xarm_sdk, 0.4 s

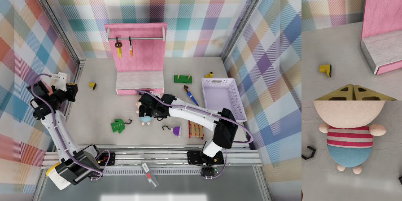R 216 -2 154, 32 21 -92, 5 -98 -21, 92. L 299 375 313, 87 -24 -42, -26 -96 1, 0. Camera -161 1 954, 50 0 -87, -1 -100 -1
right.set_servo_cartesian([216.4, -1.6, 154.3, -167.5, -19.1, -1.4])
right.set_gripper_position(842)
left.set_servo_cartesian([298.5, 374.6, 313.1, 178.4, -65.0, -13.8])
left.set_gripper_position(0)

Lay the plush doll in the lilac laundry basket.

right.set_servo_cartesian([229.3, 23.2, 144.9, -167.9, -19.2, -1.1])
right.set_gripper_position(850)
left.set_servo_cartesian([298.5, 374.6, 313.1, 178.2, -65.0, -13.7])
